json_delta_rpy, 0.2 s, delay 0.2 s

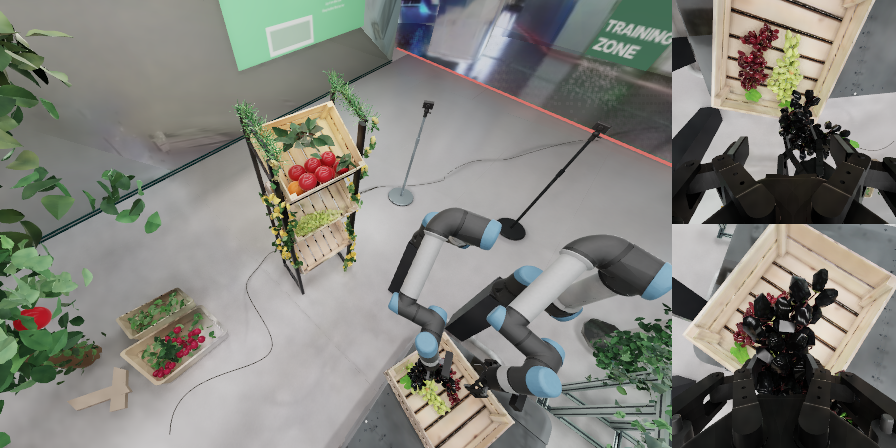R 598 117 339, -11 36 -93, 96 26 -1, 45. L 563 218 466, 7 -29 -96, 100 -4 9, 85. Camera 988 -97 1559, -45 -41 -79, -67 74 0

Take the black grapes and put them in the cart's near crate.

{"right": {"position": {"x": 0.2, "y": 1.4, "z": 0.1}, "rotation": {"roll": -0.1, "pitch": -0.2, "yaw": 0.3}, "grip": 0.08}, "left": {"position": {"x": 0.9, "y": 0.2, "z": -0.7}, "rotation": {"roll": 0.1, "pitch": -0.1, "yaw": 0.4}}}
